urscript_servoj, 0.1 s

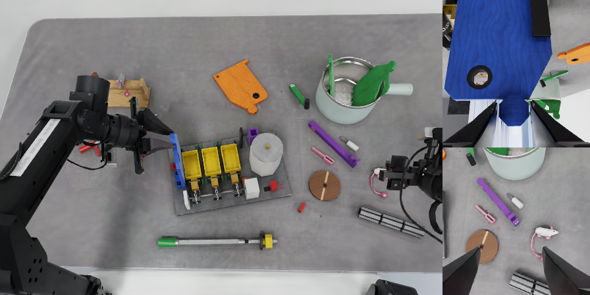R joints -15 54 60 -57 -18 -8, 257 -326 216, 59 10 -80, 1 -99 -12, 53. L joints -5 93 71 -48 48 -114, 334 143 171, 14 -74 -65, 98 19 0, 26. Camera -1 2 866, 41 4 -91, 2 -100 -3
servoj([-0.2703, 0.9477, 1.0421, -0.9960, -0.3061, -0.1376]) # right
rq_move(101) # right
servoj([-0.0885, 1.6152, 1.2395, -0.8411, 0.8427, -1.9885]) # left
rq_move(180) # left

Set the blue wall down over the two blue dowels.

rq_move(92) # right
servoj([-0.0883, 1.6168, 1.2348, -0.8370, 0.8380, -1.9881]) # left
rq_move(139) # left
